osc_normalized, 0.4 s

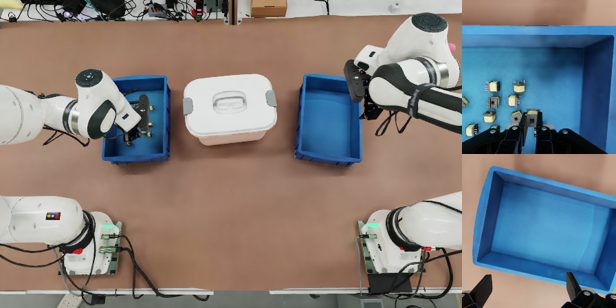R 373 -393 239, 1 0 -100, 99 11 1, 90. L 347 384 90, 0 -2 -100, -100 -7 1, 15. Camera -87 23 1040, 35 0 -94, 0 -100 -1

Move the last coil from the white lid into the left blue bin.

[0.000, 0.000, 0.000, 0.000, 0.000, 0.000, -1.00, -0.006, 0.019, -0.150, 0.001, 0.002, -0.006, 1.00]
